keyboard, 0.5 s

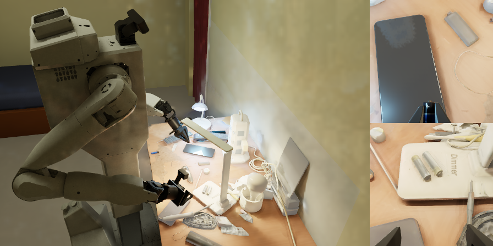R 8 1027 964, 62 58 53, 64 0 -77, 54. L 13 1062 1386, 60 72 -35, -50 -1 -87, 9. Camera 1141, 0 56 83, 100 0 0

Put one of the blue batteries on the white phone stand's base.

L> d48 s122 e13 x9
